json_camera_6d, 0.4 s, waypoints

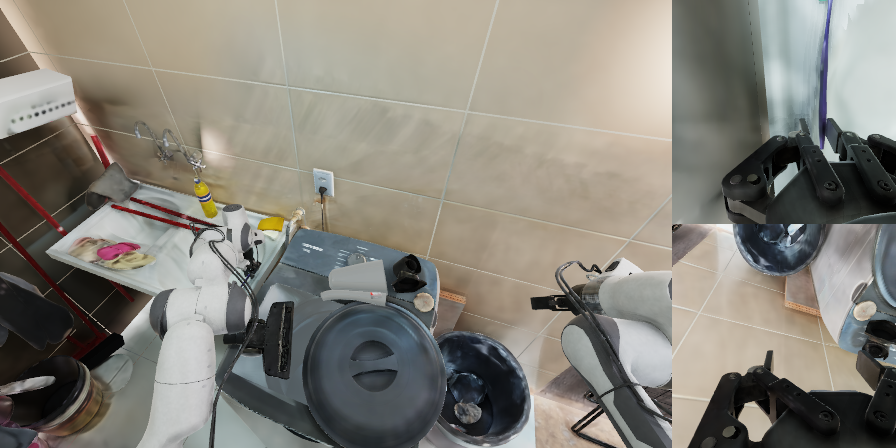R 527 196 793, 4 27 96, -100 1 4, 87. L -361 211 1351, 1 78 62, -91 -25 33, 26. Camera 1034, -3 -70 -71
{"right": {"position": [0.527, 0.196, 0.793], "rotation": [-0.002, 0.963, -0.269, -0.999, 0.009, 0.037], "gripper": 0.087}, "left": {"position": [-0.361, 0.211, 1.351], "rotation": [-0.412, 0.567, -0.713, -0.911, -0.250, 0.328], "gripper": 0.026}}

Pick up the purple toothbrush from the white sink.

{"right": {"position": [0.527, 0.196, 0.793], "rotation": [-0.002, 0.963, -0.269, -0.999, 0.009, 0.037], "gripper": 0.088}, "left": {"position": [-0.368, 0.209, 1.356], "rotation": [-0.399, 0.559, -0.727, -0.916, -0.265, 0.300], "gripper": 0.025}}
